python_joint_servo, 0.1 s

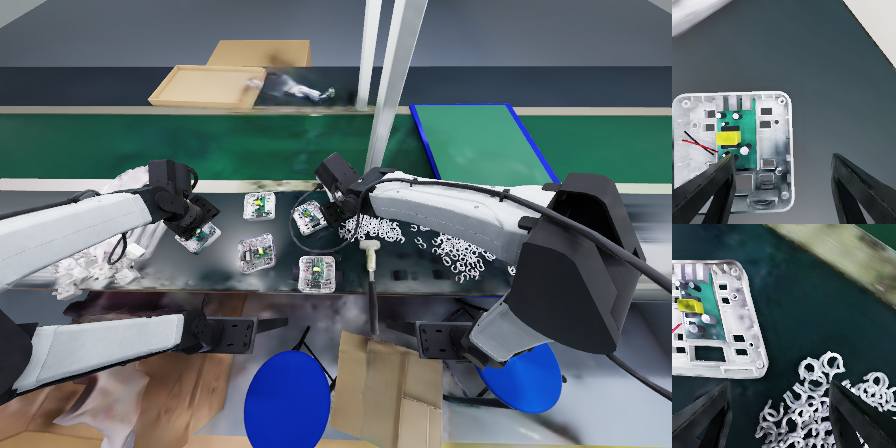R joints 45 113 78 -32 6 11, 331 1 66, 35 22 -91, 55 -83 1, 65. L joints 9 87 45 -28 -19 -42, 298 410 57, 28 37 -89, 81 -59 1, 65. Camera 57 -5 562, 42 2 -91, 2 -100 -1
right.servo_j([0.786, 1.965, 1.365, -0.560, 0.096, 0.184])
right.gripper.move(0.065)
left.servo_j([0.151, 1.516, 0.788, -0.484, -0.325, -0.733])
left.gripper.move(0.065)

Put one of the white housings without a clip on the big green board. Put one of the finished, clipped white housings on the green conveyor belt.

right.servo_j([0.826, 2.092, 1.483, -0.495, 0.098, 0.177])
right.gripper.move(0.063)
left.servo_j([0.149, 1.521, 0.777, -0.479, -0.348, -0.746])
left.gripper.move(0.064)
